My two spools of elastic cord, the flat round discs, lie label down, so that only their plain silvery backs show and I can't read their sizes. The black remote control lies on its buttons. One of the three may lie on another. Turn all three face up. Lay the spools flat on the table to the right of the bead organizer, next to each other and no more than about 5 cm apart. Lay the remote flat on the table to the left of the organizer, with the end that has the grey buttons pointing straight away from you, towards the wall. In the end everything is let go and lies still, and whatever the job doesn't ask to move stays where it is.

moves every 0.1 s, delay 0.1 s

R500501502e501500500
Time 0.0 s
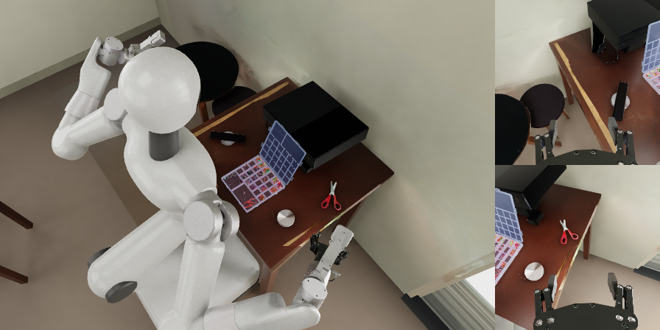C560 R562750331541557571586502449071e464745271 L435749498579558520523502403071e349743422

R502504508500497500500e506501499
R503508517501493500500e512502499
R505512525501491499500e518503499
R504516532501489499500e522504499
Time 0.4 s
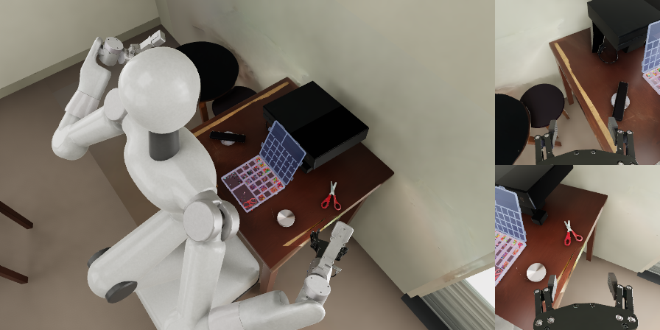C560 R562753336536557574589502455071e467746271 L435749498579558520523502403071e349743422

R503520538501486499500e527503499
R501523542500484499500e531502499
R498526545499483499500e534501500
R495529546499482499500e536499501
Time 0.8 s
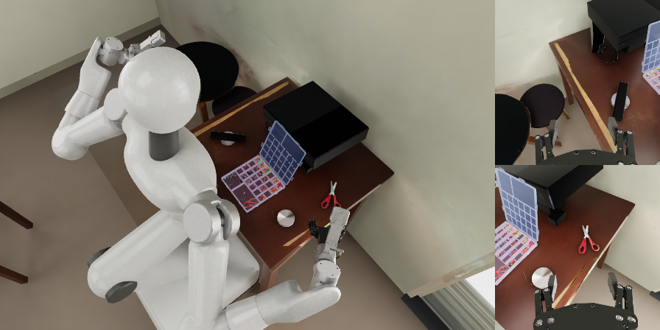C560 R563762352521556580597501474071e477746271 L435749498579558520523502403071e349743422

R490533544498481499500e537496501
R486536540496481498500e537494502
R483538535494481498500e536492502
R481539528494481498500e536489503
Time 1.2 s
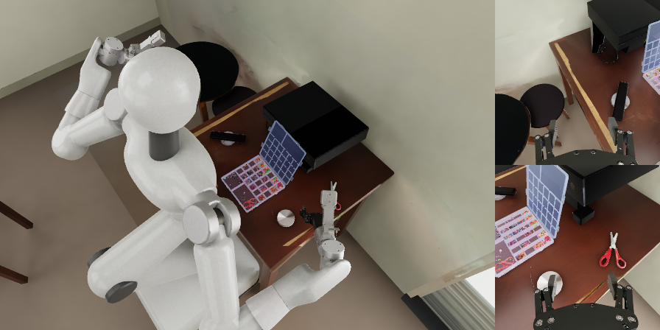C560 R557777369499560580600499502071e491745271 L435749498579558520523502403071e349743422

R481540520493482497500e533487503
R481541511492484498500e530486503
R482539503492485498500e527485503
R485537495492487498500e523485502
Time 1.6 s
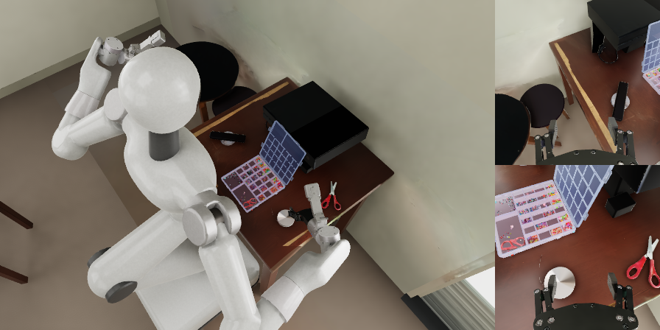C560 R548794376481567571596498527071e504740272 L435749498579558520523502403071e349743422

R487533491493488498500e520485502
R490528488493490498500e517486502
R494522487494493498500e513488501
R496516489496495499500e509491501
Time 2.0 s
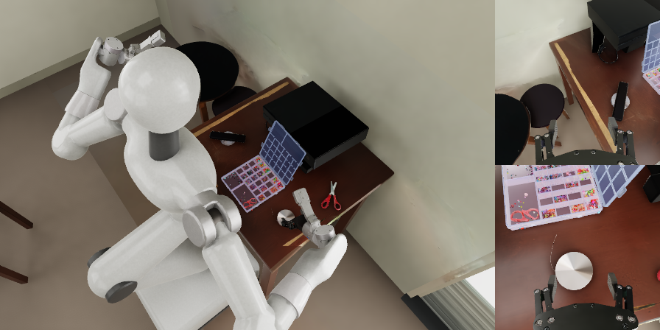C560 R542807373472574561590499543071e511735273 L435749498579558520523502403071e349743422

R498510492497497500500e505495501
R501503497e502498501
hold
hold
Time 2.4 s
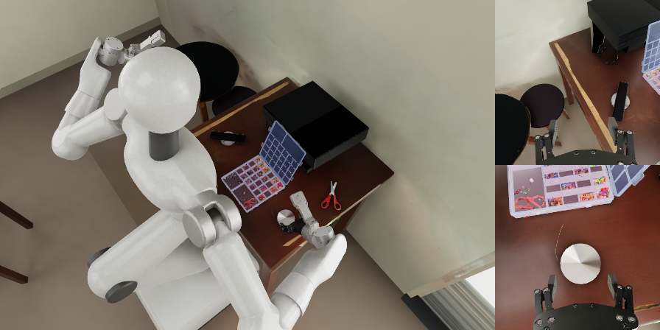C560 R541810370470576557589501546071e514733273 L435749498579558520523502403071e349743422

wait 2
R500506501
R499511502
R498511503
R499509503
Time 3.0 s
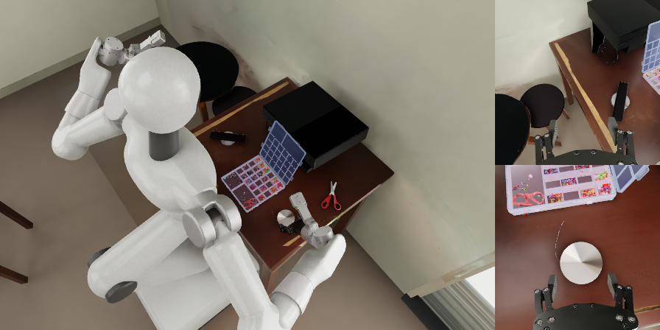C560 R541813370470577556589501546071e513734274 L435749498579558520523502403071e349743422

R499508504
R499507505
R499506505
R500506504e502501502
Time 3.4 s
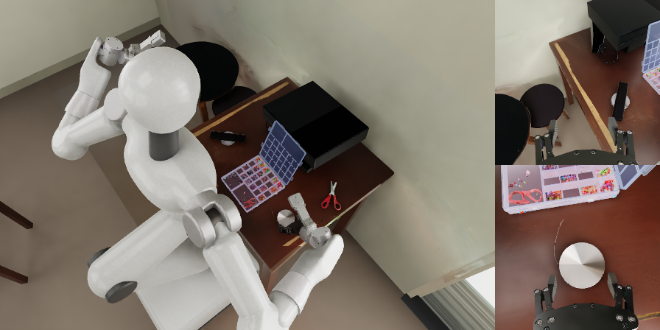C560 R540817371470577556589501546071e513737275 L435749498579558520523502403071e349743422

R500506503e502500501
R499503503
R499501505
R498501506
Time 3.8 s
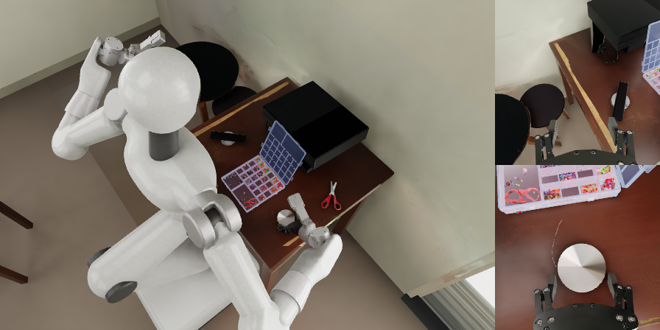C560 R540819372470577557589501546071e514738276 L435749498579558520523502403071e349743422

R498500506
R498500505
R498500505
R498499504
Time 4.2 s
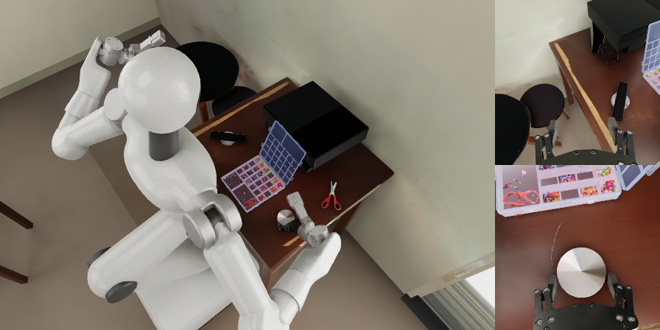C560 R539819374470577557589501546071e514739277 L435749498579558520523502403071e349743422

R498499504
R498500504
R498500504
R498499504
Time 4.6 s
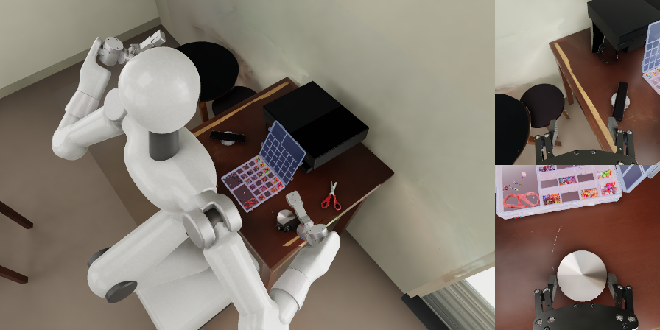C560 R538819375470577557589501546071e513739277 L435749498579558520523502403071e349743422

R498499505
R498500505
R499500505
R499499504
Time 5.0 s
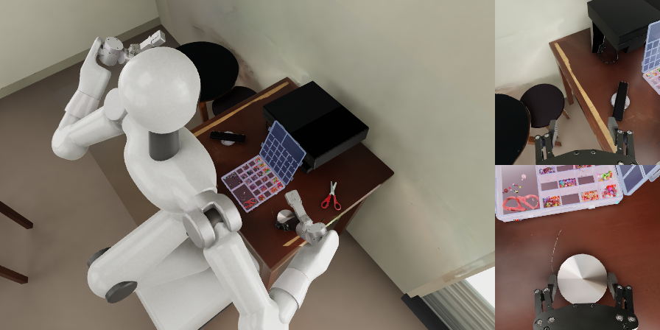C560 R538820376470577557589501546071e513740277 L435749498579558520523502403071e349743422

R498499504
R498499503
R499499503
R500500502
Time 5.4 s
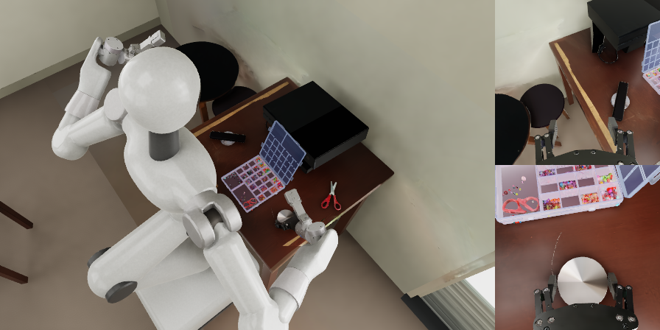C560 R537819377470577557589501546071e513741278 L435749498579558520523502403071e349743422

hold
hold
hold
R500500501501500499480
R500500501501500499480
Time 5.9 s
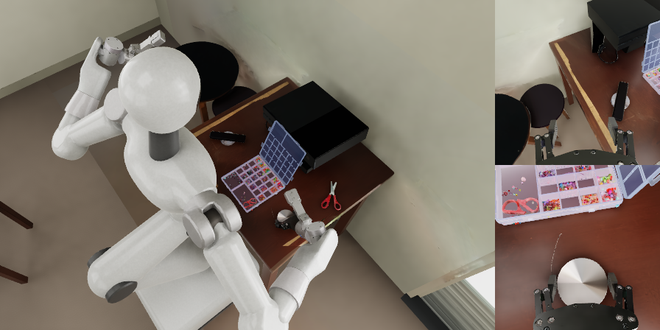C560 R537819377470577557589500546069e513741278 L435749498579558520523502403071e349743422

R499500499500500500486
R499500499500500500486
R499500500500500500486
R499488501501500501490
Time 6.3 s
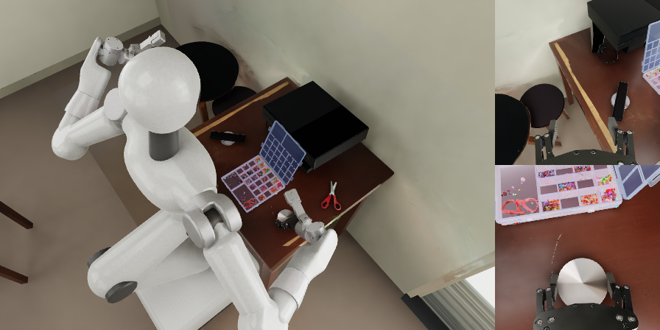C560 R537819377470576557589500546066e513740277 L435749498579558520523502403071e349743422

R498476503503500501490
R495472506509499501490
R490475508513499502490
R487478509515500503490
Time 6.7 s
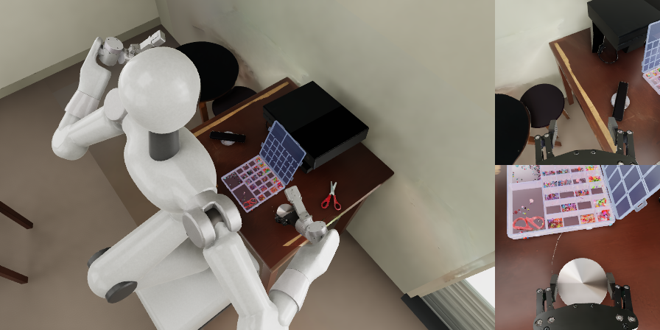C560 R536810380469570564589497546066e512738275 L435749498579558520523502403071e349743422

R486477511517500503490
R485477512518500504490
R485478513519500504490
R486478513519501504490
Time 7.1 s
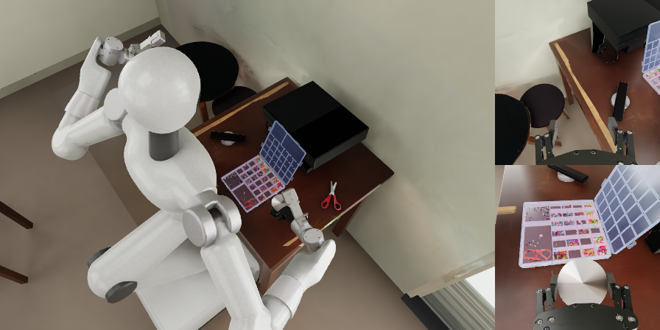C560 R530799385465549580588489546066e507738273 L435749498579558520523502403071e349743422

R487478513518501505490
R488477513518500504490
R487476513519500504490
R488476514519500504490
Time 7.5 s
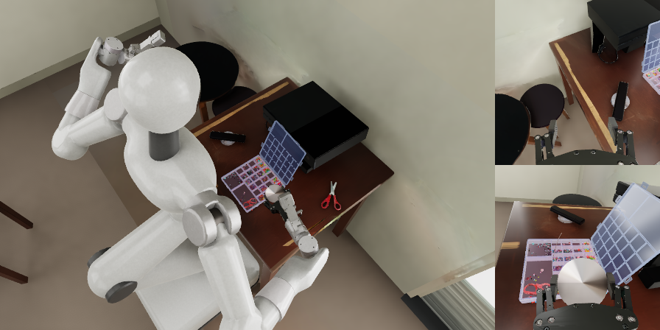C560 R524789391463524590589482542066e501745274 L435749498579558520523502403071e349743422

R488476514519500504490
R488475514519500504490
R488475514519500504490
R488475514519501504490
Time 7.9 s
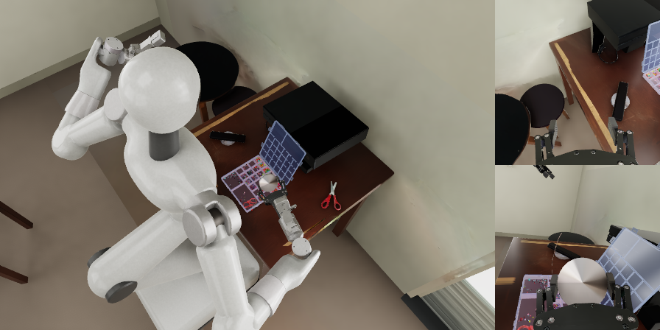C560 R518779396461496592590476537066e496753278 L435749498579558520523502403071e349743422

R488475514519501504490
R488475514520500504490e498517518
R489475514520500504490e501516520
R489476514519500503490
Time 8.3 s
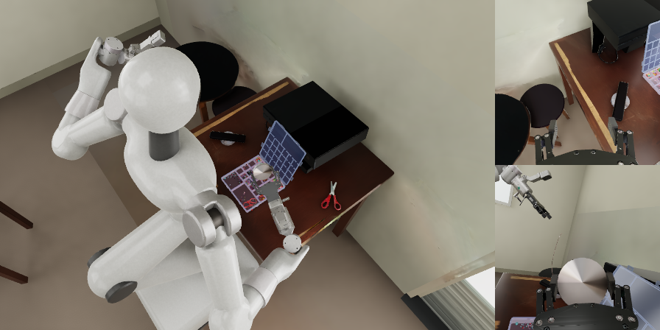C560 R513768401463468587591471529066e492760285 L435749498579558520523502403071e349743422

R488475514519500503490
R493485509511500502490
R499495504503500501490
hold
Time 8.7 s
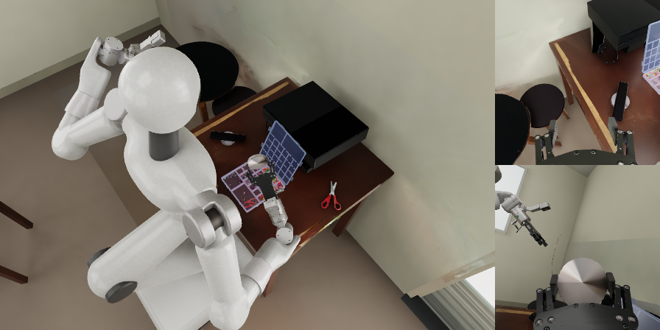C560 R509761406464450579592469523066e491766292 L435749498579558520523502403071e349743422

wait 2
L501501499499500499500e500501500
L505505497497501498500e502503500
L511510493493502495500e504506501
L516514489490503492500e506509500
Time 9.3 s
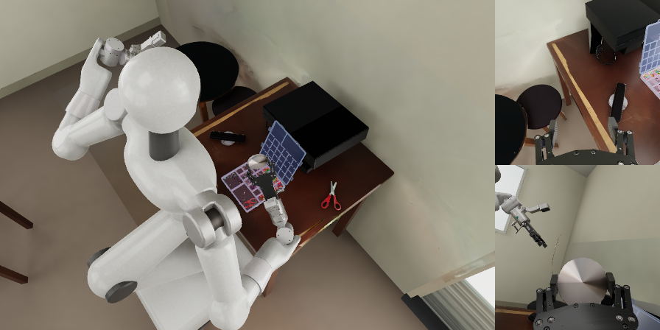C560 R509761406464450579592470523066e491766292 L436750497581556517522499402071e350744422

L521517486487504490500e508512500
L526519482484505489500e510514501
L531520478482506488500e512516502
L536521473480507486500e514518501
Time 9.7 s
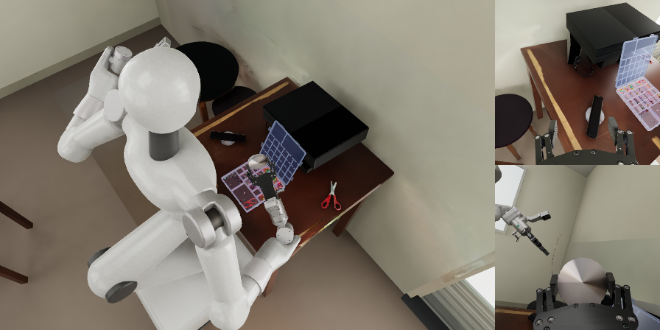C560 R509760406464450579592470523066e491766292 L446757490589546501513476404071e353749422

L540520469479507485500e516519501
L542518465477508486500e517519502
L544515460476510486500e519519503
L546513456476511486500e521519504
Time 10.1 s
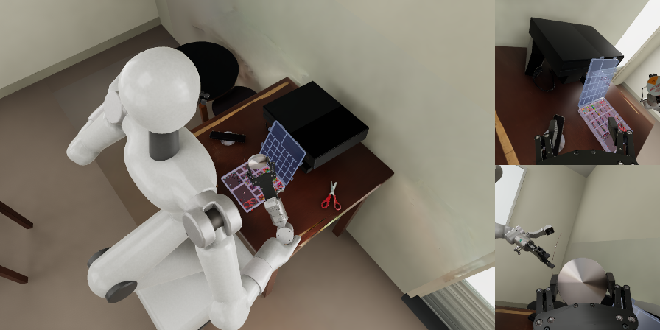C560 R509760406464450579592470523066e491766292 L462765476595523479495446416071e359756423

L546510453476511487500e522519504
L545506450476512488500e522518504
L542503448477513489500e523517505
L539501447478513491500e523516505
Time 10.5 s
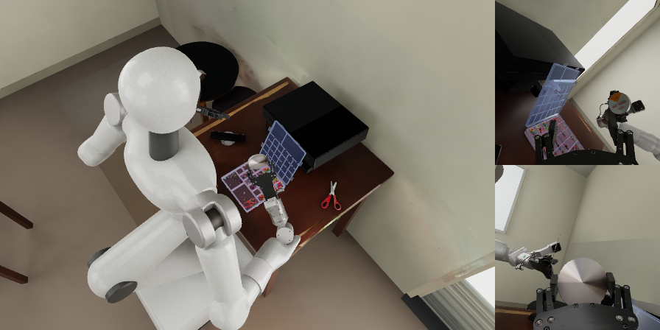C560 R509760406464450579592470523066e491766292 L481768456591495460470424443071e368764425

L536499447480513493500e523514505
L532498448481514494500e523513506
L528497449483513495500e522511506
L523497452485512496500e519509505
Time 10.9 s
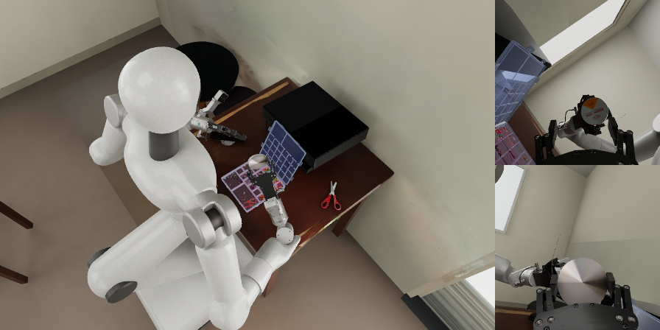C560 R509760406464450579592470523066e491766292 L495768434581472448454415474071e377769427

L518497456488511497500e518508504
L514497463490510499500e515506503
L511497470492508499500e513505503
L507498478494506499500e509503502
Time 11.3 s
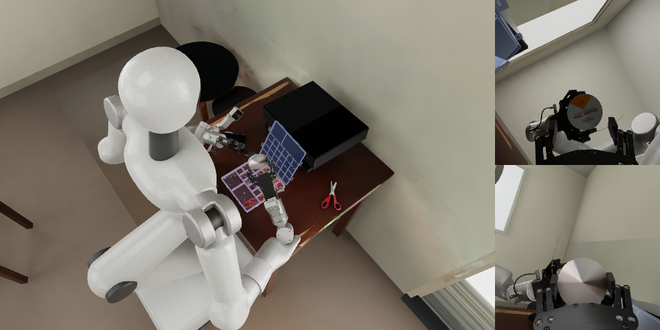C560 R509760406464450579592470523066e491766292 L501766418572460442449414496071e383772428

L504499487497504500500e506502501
L502499495e502501501
hold
hold
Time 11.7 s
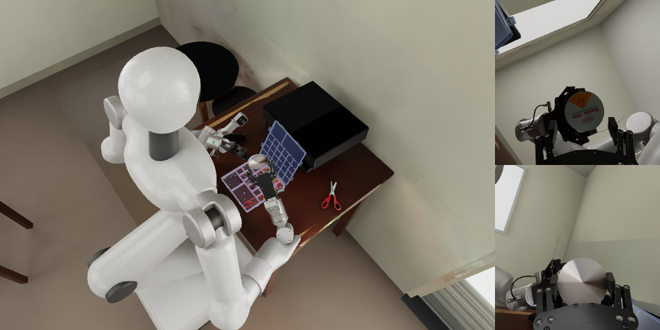C560 R509760406464450579592470523066e491766292 L503766413569458441449414502071e386773429

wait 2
L501498494
L502497489
L501496487
L501497490
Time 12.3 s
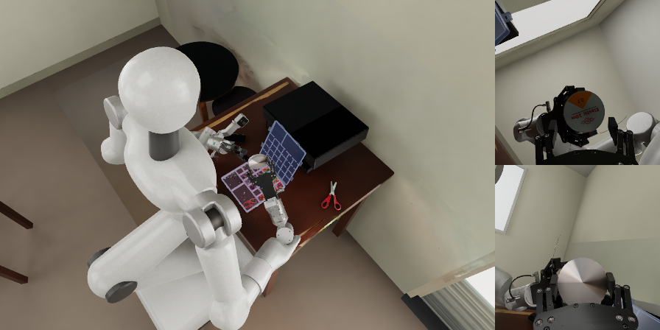C560 R509761406464450579592470523066e491766292 L503765411569458441449414502071e386773427

L502497491
L503496491
L502496492
L502497493
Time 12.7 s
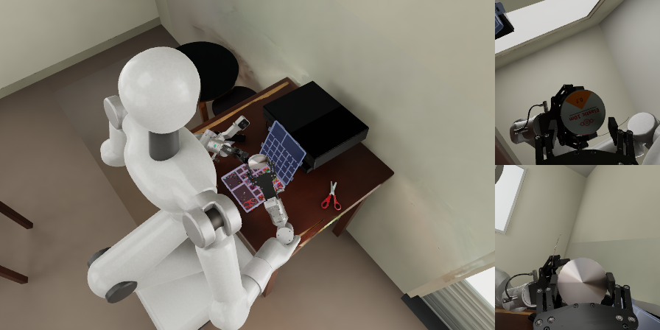C560 R509761406464450579592470523066e491766292 L504764407569458441449414502071e386773425

L502498494
L501498496
L505496498
L509494499
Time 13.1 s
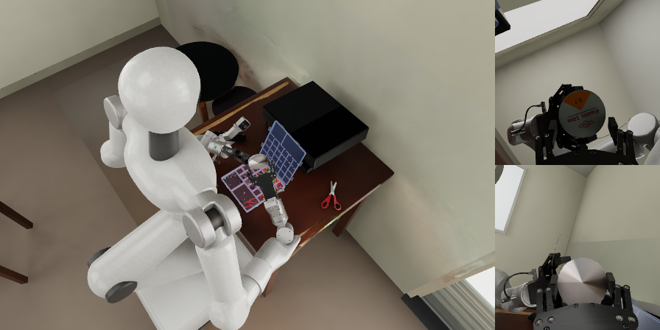C560 R509761406464450579592470523066e491766292 L506763405569458441449414502071e387774424

L511491500
L511491501
L507494500500500499481
L502497500500500499481
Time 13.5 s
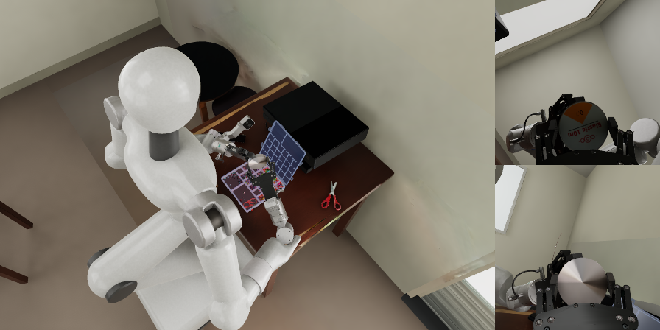C560 R509760406464450579592470523066e491766292 L509761405569458441449414502068e389775424

L500499500500500500486
L500499500500500500487
L500499500500500500487
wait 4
R500501500500500500514
R500501500500500500506
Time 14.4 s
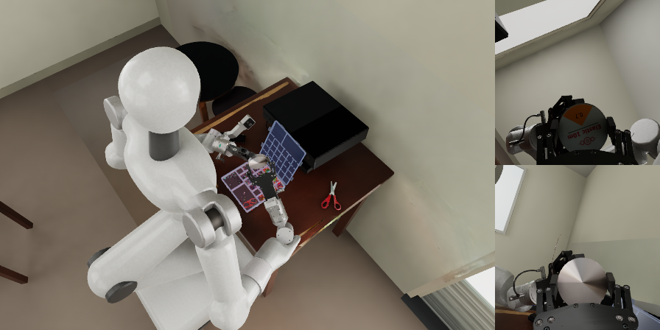C560 R509760406464450579592470523066e491766292 L510760405569458441449414502066e390775424

hold
hold
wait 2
R499490494
R498481488
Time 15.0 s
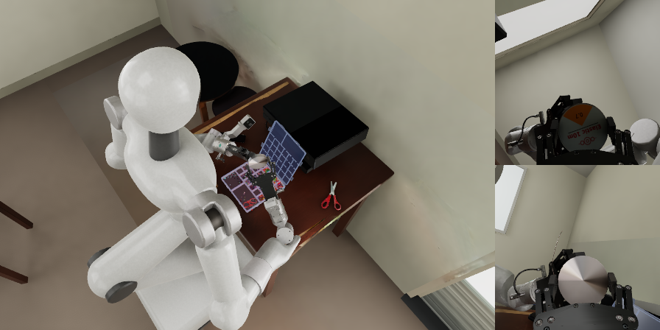C560 R509760405464450579592470523070e491765291 L510760405569458441449414502066e390775424

R500473487496499498500
R502468488493497497500
R505461488490496496500
R507457490487496495500e530454467
